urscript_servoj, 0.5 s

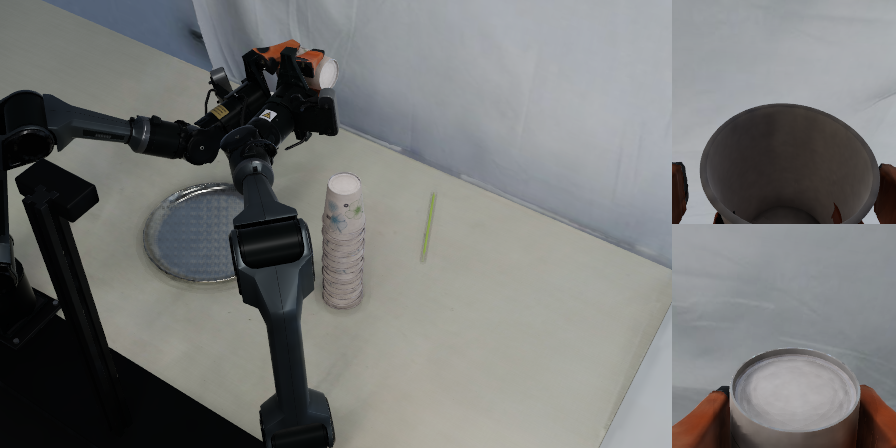R joints 37 101 -80 72 -43 17, 465 -34 362, 100 8 -1, 0 -14 -99, 57. L joints -41 107 -73 -30 -46 -66, 463 7 353, 93 -31 21, -18 14 97, 90. Camera -496 -666 1215, 59 36 -72, 53 -85 0
servoj([0.6452, 1.7627, -1.3882, 1.2514, -0.7553, 0.2957]) # right
rq_move(110) # right
servoj([-0.7141, 1.8647, -1.2665, -0.5248, -0.7968, -1.1563]) # left
rq_move(25) # left

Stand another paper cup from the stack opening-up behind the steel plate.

servoj([0.6432, 1.7626, -1.3855, 1.2527, -0.7557, 0.2945]) # right
rq_move(136) # right
servoj([-0.6963, 1.8878, -1.3213, -0.4977, -0.7566, -1.1663]) # left
rq_move(101) # left
